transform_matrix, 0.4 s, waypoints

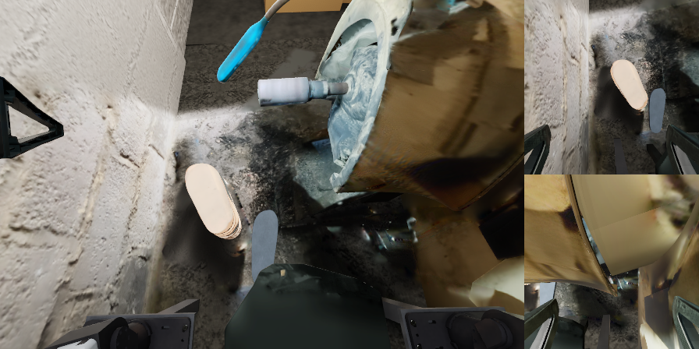R 278 -355 677, 47 0 -88, -1 -100 -1, 98. L 269 353 673, 46 -1 -89, -1 -100 1, 98. Camera 127 73 870, 39 -1 -92, -2 -100 1
right matrix: 0.884 -0.007 0.467 0.278 -0.010 -1.000 0.003 -0.355 0.467 -0.007 -0.884 0.677; gripper: 0.098
left matrix: 0.887 -0.006 0.461 0.269 -0.002 -1.000 -0.011 0.353 0.461 0.009 -0.887 0.673; gripper: 0.098

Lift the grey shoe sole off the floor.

right matrix: 0.888 0.027 0.459 0.274 0.014 -0.999 0.032 -0.341 0.460 -0.023 -0.888 0.677
left matrix: 0.887 -0.006 0.461 0.268 -0.002 -1.000 -0.011 0.333 0.461 0.009 -0.887 0.643
